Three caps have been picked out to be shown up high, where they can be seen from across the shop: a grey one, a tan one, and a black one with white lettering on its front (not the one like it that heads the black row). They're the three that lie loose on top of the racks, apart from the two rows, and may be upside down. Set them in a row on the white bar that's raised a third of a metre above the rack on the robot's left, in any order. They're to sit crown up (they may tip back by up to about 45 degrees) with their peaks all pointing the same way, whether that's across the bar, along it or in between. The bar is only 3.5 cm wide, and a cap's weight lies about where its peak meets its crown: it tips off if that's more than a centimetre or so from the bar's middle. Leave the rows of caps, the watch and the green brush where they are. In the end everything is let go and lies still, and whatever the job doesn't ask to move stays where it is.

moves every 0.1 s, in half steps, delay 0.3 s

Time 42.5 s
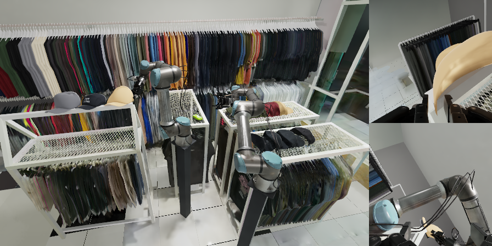C532 R553655599415470457504415552088 L386644589478543412410524535027

L544464641500500500530
L541454636500500500540
L539450628500500500540
L532454611500500500540
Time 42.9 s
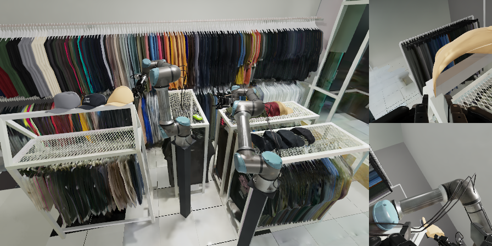C532 R553655599415470457504415552088 L390642602478543413410524535027

L528458596500500500532
L520470567500500500522
L514482544500500500520
L509490525500500500508
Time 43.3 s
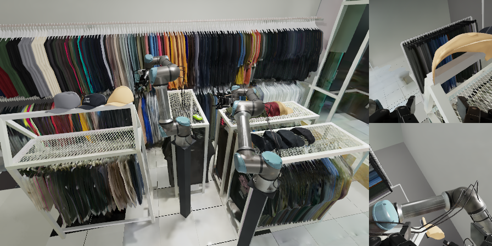C532 R553655599415470457504415552088 L394637615478543413410524535067

L504496514
L502498508
L502500506
L501500504
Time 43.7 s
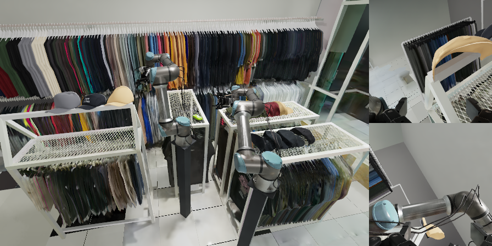C532 R553655599415470457504415552088 L395634621478543413410524535088

hold
hold
hold
hold
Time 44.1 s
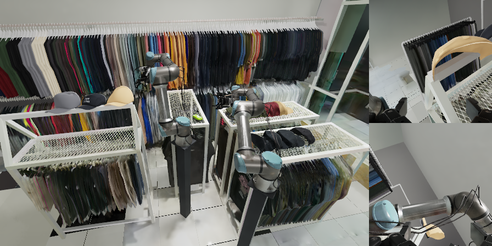C532 R553655599415470457504415552088 L396634622478543413410524535088

hold
hold
hold
hold
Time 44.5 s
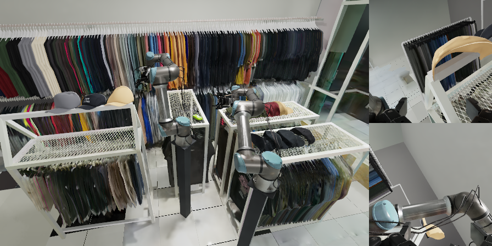C532 R553655599415470457504415552088 L396634622478543413410524535088

hold
hold
hold
hold
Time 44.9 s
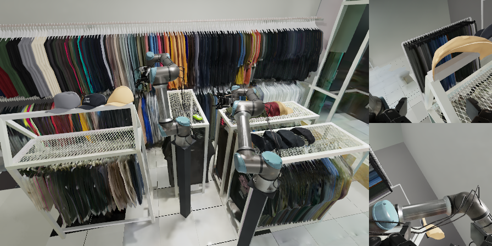C532 R553655599415470457504415552088 L396634622478543413410524535088

hold
hold
hold
hold
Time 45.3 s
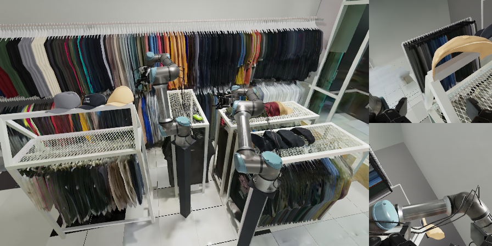C532 R553655599415470457504415552088 L396634622478543413410524535088

done
